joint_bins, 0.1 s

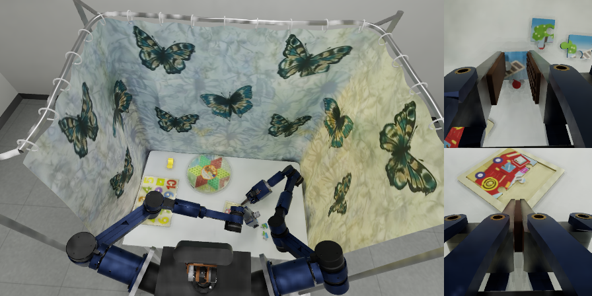R joints 152 -117 -55 -28 112 -142, 409 -164 22, -38 67 -64, 87 49 0, 0. L joints 0 117 -51 -75 52 -35, 305 -226 44, 17 -36 -92, -91 -42 0, 21. Camera -146 -44 1390, 57 2 -82, 6 -100 2

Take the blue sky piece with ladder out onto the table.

128 128 128 128 128 128 0 128 130 131 126 125 138 61
